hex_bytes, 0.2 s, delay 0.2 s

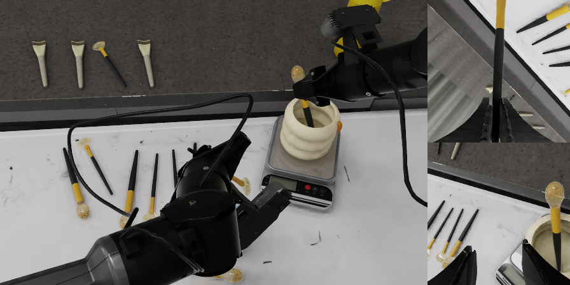R 149 455 436, -49 71 50, 85 24 48, 38. L -15 485 321, -6 62 78, -68 55 -48, 6. Camera 717, 0 81 59, 100 0 0

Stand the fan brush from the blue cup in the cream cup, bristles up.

8246FD7B389F8178C59E87917E48308687A2645FFF
